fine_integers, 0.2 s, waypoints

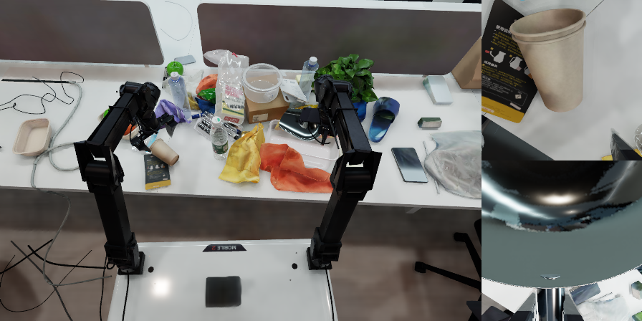R 388 -374 183, 15 -37 -92, 87 -40 31, 17. L 387 233 133, 0 -5 -100, 69 -72 3, 87. Camera -185 -37 925, 53 -2 -85, -3 -100 1
38765,-37419,18270,23321,14248,-894,1693,38723,23331,13346,28759,11533,-328,8694

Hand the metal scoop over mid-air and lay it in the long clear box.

38758,-38196,16128,22464,15115,-2572,0,39929,24191,10642,28068,12598,-2136,8752
